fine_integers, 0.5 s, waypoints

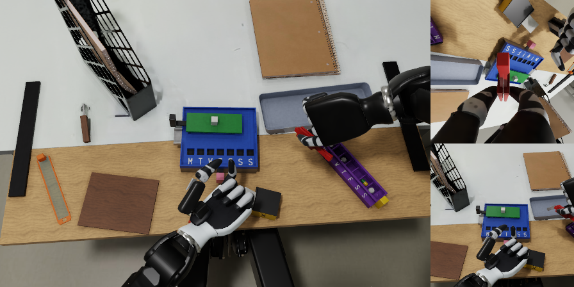R 460 -119 197, 25 45 -86, -47 83 30, 9, tips 5 59 209, 13 86 201, -3 54 137, -25 64 135, -47 75 135. L 417 29 176, 86 -10 49, 27 -74 -61, 20, tips 8 56 192, 17 129 184, 25 88 133, 47 95 126, 69 106 120. Camera 119 51 891, 42 0 -91, -1 -100 0
45963,-11942,19661,-6038,26527,5632,940,547,5892,20881,1265,8552,20138,-255,5447,13741,-2536,6365,13539,-4743,7478,13516,41684,2864,17639,-12123,5833,-21810,1986,802,5567,19213,1665,12881,18422,2517,8834,13334,4698,9508,12574,6879,10637,12008

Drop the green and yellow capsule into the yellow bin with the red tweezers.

44350,-18925,19883,-6948,27033,4009,554,552,5869,20886,1267,8565,20142,-255,5447,13741,-2536,6365,13539,-4742,7478,13516,41690,2856,17628,-12131,5833,-21808,2611,805,5584,19219,1668,12817,18408,2517,8834,13334,4697,9508,12572,6879,10637,12008
